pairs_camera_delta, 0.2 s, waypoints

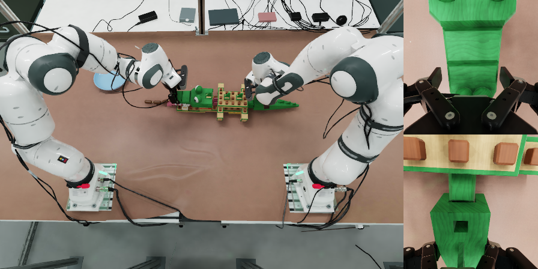R 346 -171 1216, 28 40 87, 2 -91 41, 59. L -121 -204 1212, 25 41 87, -7 91 -41, 88. Camera 1087, -2 -42 -91

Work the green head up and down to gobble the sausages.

R: position x=-44 y=+4 z=+10 rotation rx=-0.5 ry=+0.8 rz=+2.0 grip=-41 | L: position x=+1 y=+8 z=+8 rotation rx=-0.7 ry=+1.0 rz=-1.4 grip=+1
